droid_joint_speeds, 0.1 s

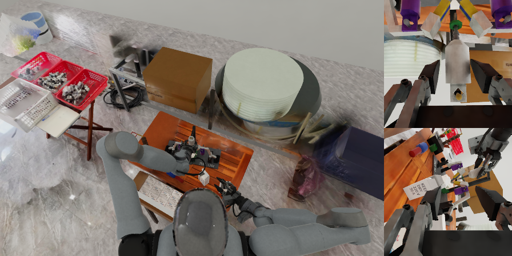R joints 3 15 -97 123 -16 -5 39, 361 -92 155, 69 70 -17, 39 -16 91, 54. L joints 123 75 -63 -112 39 26 37, 592 49 193, 81 -17 -57, 20 98 0, 49. Camera -110 4 1338, 57 3 -82, 3 -100 -2

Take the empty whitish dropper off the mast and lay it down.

[0.00, 0.00, 0.00, 0.00, 0.00, 0.00, 0.00, 0.45, 0.00, 0.02, -0.02, 0.01, 0.01, -0.01, 0.04, 0.90]
